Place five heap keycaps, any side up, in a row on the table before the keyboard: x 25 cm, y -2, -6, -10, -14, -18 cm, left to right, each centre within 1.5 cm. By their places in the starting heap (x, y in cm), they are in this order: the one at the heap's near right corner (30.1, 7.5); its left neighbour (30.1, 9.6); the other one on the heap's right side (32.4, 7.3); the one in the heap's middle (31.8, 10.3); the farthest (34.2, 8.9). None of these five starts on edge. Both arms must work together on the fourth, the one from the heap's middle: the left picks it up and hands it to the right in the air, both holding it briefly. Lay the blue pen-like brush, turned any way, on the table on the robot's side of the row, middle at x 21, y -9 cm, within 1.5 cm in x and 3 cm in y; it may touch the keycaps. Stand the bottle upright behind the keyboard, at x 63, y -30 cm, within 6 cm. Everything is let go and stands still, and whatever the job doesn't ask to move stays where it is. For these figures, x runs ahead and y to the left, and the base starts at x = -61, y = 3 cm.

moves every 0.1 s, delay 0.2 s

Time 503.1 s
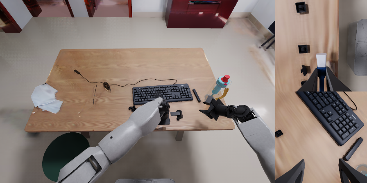C556 R598682348452565559560476576056e628636209 L548699329526597501501501400013e455644251 E500556

R531496503511518518512 L511521498e525503488
R532496503511518519519 L504519497e520504486
R534494505511519519513 L504518493
R539494509511518518512 L504512493
R541493512511517518507e478509512 L503508497
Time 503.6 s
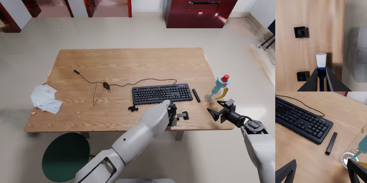C556 R619678346460536585588488546083e614642198 L555706327525597501500501400013e468645248 E500556

R537497519507512512500 L502504498
R530495526504506505500 L502503498e510501493
R518493526 L502502498499500500514e510501492
R510493523 L504502495498500499514
R504495514 L503503494498501500512
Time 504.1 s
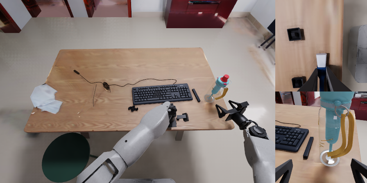C556 R634679353472521594596501529089e607645203 L555707328525597502500502400013e469645246 E500556

R502498506 L502503495
R500498502 L501501497
hold
hold
R500498501
